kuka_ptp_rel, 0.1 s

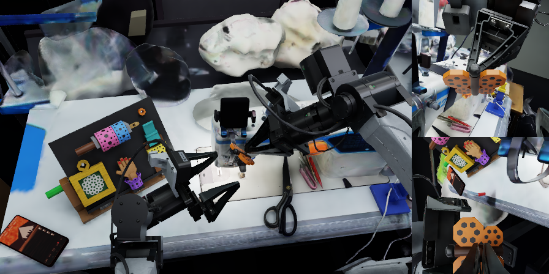R joints 15 78 86 -72 -44 26, 244 -24 293, 12 75 -65, 5 -66 -75, 5. L joints -5 51 13 57 63 -31, 214 40 269, 35 -92 15, -92 -31 25, 87. Camera -95 109 820, 58 -7 -81, -13 -99 0

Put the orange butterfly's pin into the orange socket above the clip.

R: GRIP(0.0)
L: PTP_REL {A1 0.00, A2 0.23, A3 -0.22, A4 0.78, A5 -0.08, A6 -0.35}
L: GRIP(86.9)
